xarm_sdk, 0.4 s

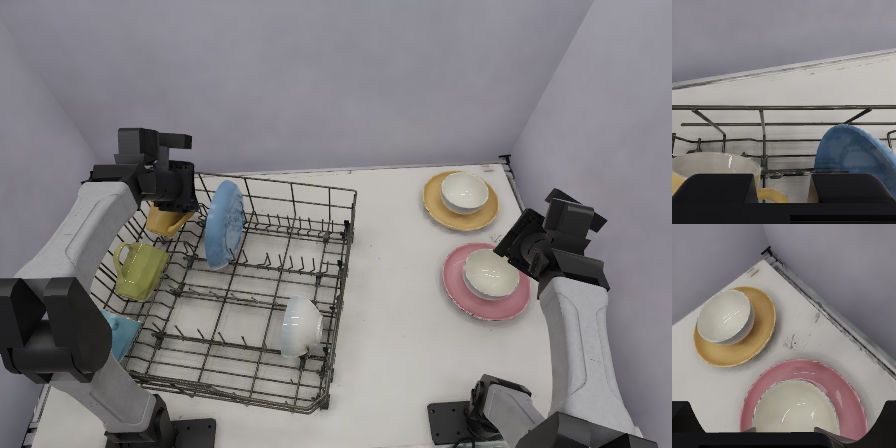R 270 -393 162, 67 -26 -70, -56 -79 -25, 50. L 431 260 164, 60 -21 -77, -23 -97 8, 7. Camera -105 -21 844, 57 -3 -82, -6 -100 0
right.set_servo_cartesian([270.2, -393.3, 162.0, -160.2, -42.4, -49.1])
right.set_gripper_position(574)
left.set_servo_cartesian([430.8, 260.2, 164.1, 174.0, -39.1, -9.6])
left.set_gripper_position(84)

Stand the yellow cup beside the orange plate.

right.set_servo_cartesian([307.3, -329.9, 194.6, -153.0, -34.7, -35.9])
right.set_gripper_position(571)
left.set_servo_cartesian([407.0, 233.9, 243.2, 175.1, -42.6, -14.7])
left.set_gripper_position(0)
